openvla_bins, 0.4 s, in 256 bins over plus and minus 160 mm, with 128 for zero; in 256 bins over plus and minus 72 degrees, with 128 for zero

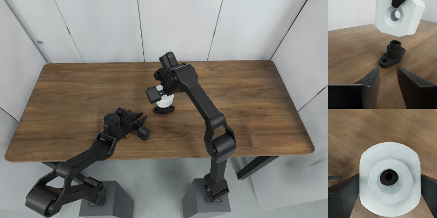R -1 -69 854, -29 18 94, 86 -37 34, 68. L -95 32 878, 63 -46 63, 76 53 -38, 22. Camera 819, 0 -54 -84

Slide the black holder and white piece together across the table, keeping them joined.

137 129 130 124 129 111 81 144 122 152 129 128 129 0
